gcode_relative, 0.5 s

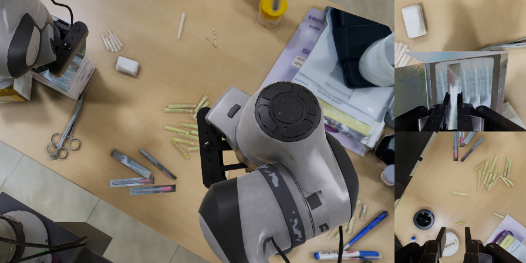R 385 -68 292, 0 0 -100, 83 55 0, 30. L 416 433 90, 0 0 -100, -100 0 0, 12. Camera 240 -39 1095, 18 10 -98, 48 -87 0

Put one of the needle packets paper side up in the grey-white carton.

T1 G91 G1 X0.0 Y0.0 Z0.0 A0.0 B0.0 C0.0 S30.5
T2 G91 G1 X-0.4 Y-0.2 Z0.7 A0.0 B0.0 C0.0 S2.7
